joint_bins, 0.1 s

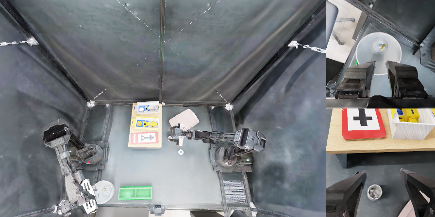R joints -24 -2 50 -39 -19 20, 140 -63 102, 16 82 -55, 99 -10 14, 53. L joints -62 -17 30 1 78 87, -226 350 173, 2 1 -100, 87 50 2, 19. Camera -164 1 1135, 44 -2 -90, 1 -100 3

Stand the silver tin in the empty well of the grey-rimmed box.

125 131 131 128 122 127 219 128 128 128 128 128 128 83
